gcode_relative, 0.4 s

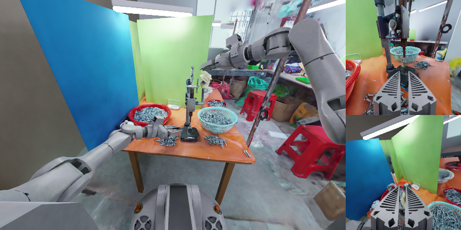R 505 -140 468, 74 56 -36, 50 -83 -27, 18. L 445 -10 88, 50 -81 -30, -85 -53 0, 25. Base. Camera -241 23 594, 87 1 -50, 1 -100 0

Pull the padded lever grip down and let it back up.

T1 G91 G1 X-51.0 Y-1.6 Z-9.5 A-0.5 B-4.7 C-2.0 S19.0
T2 G91 G1 X-0.4 Y0.2 Z1.8 A0.0 B-0.2 C0.0 S26.5
